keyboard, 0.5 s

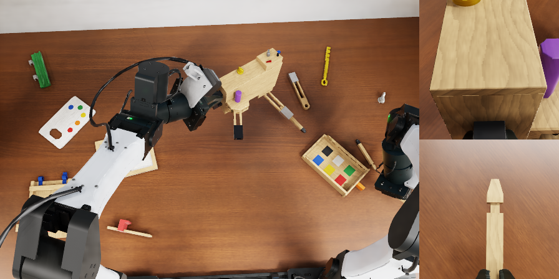R 456 831 186, 38 86 -34, -60 -5 -80, 7. L 14 700 379, 77 45 46, 52 -1 -85, 14. Camera 896, 0 93 37, 100 0 0

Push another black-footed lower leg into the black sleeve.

R> a52 r22 w37 q19 j1 x7 L> x14
